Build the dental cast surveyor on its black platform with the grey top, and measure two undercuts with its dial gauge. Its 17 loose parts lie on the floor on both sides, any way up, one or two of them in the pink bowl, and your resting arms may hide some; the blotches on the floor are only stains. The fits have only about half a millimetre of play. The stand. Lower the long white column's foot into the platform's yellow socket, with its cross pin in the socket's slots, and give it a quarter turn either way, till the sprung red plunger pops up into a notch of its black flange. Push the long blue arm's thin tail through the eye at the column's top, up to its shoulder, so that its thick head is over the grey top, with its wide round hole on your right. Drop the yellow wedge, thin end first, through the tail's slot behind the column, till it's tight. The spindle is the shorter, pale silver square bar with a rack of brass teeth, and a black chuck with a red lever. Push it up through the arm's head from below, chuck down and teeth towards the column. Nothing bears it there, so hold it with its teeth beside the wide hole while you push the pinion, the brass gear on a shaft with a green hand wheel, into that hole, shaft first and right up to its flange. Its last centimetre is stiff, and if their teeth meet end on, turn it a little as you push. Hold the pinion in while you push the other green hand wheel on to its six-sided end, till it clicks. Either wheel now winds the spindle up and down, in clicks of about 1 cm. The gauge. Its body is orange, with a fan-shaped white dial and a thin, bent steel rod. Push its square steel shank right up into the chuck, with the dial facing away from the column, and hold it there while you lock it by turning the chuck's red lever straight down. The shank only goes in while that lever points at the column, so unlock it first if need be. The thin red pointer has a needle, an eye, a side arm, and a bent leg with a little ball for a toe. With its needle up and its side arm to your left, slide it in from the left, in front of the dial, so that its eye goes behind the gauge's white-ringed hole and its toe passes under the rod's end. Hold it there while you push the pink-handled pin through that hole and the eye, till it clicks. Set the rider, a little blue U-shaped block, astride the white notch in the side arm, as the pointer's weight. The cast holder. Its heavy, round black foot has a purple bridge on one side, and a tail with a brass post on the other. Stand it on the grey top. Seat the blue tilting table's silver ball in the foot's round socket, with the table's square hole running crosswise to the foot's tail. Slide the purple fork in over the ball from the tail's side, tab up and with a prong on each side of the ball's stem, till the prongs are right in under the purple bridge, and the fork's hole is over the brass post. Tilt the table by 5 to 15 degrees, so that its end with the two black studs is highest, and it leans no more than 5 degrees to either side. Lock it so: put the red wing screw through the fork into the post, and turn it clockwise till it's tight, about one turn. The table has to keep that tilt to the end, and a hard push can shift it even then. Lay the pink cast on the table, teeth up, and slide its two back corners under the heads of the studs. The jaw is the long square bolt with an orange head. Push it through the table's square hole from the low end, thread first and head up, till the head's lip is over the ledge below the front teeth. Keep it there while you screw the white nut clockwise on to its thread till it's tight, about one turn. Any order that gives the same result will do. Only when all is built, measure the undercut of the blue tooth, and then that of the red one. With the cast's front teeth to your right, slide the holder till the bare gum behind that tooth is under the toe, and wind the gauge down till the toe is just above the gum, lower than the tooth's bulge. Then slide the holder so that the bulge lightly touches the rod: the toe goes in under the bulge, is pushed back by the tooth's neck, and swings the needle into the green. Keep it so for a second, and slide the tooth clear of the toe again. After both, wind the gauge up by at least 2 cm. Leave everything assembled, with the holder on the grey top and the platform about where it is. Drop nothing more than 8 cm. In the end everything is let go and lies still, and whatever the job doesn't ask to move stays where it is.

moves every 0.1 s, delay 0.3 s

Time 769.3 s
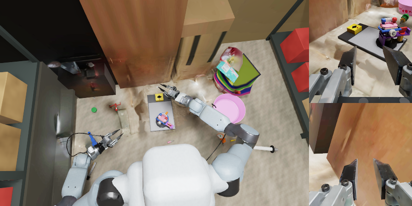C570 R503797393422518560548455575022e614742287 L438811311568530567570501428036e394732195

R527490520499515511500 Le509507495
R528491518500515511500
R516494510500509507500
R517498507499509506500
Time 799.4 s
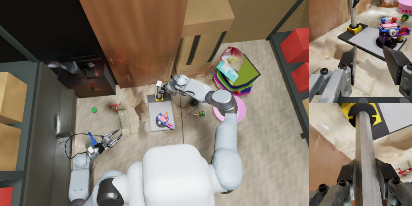C570 R501831395451586515471500404026e582712326 L438811311568531567570501428036e407742190

R501501499500481499490
R501501499500481500490
R501501500499490500490
hold
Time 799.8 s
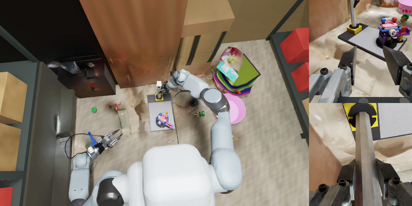C570 R501831395449586501499501400026e572714327 L438811311568531567570501428036e407742190

hold
hold
hold
R500501500500500500514 L490508495499492500518
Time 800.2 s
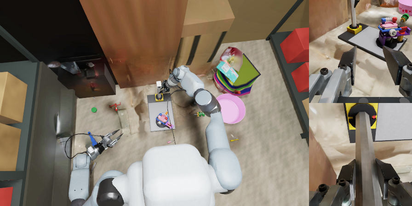C570 R501831395449586494512500401026e564718327 L438811311568531567570501428036e407742190

R500501500500500500510 L480515490497484500518
R500500500500500500508 L477520483496481500512
L477518485496481501500
R506491501 L476518486496482501500
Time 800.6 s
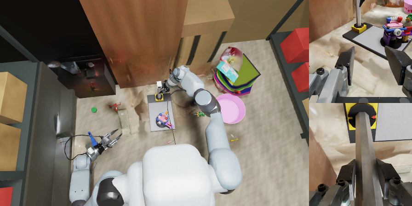C570 R501832394449586494512500401031e564718327 L435813310562531572575500434046e409741187

R511482502 L477517486497482500500
R518472501499504503500 L476518486497481500500
R520469496498508506500 L476519485496481500500
R515477489496511510500 L475518486496482500500
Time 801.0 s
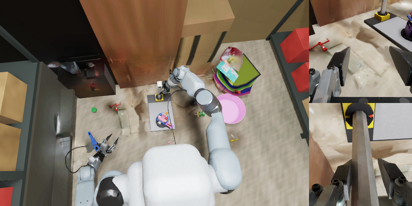C570 R502830394449586493512499401035e567716327 L425820305541536584590498457053e420740177

R507485484494512512500 L476517487497482500500
R504491481493513512500 L476518487497481501500
R506493482494513512500 L476519486496481501500
R507493482494513512500 L476518486496481500500e516501496
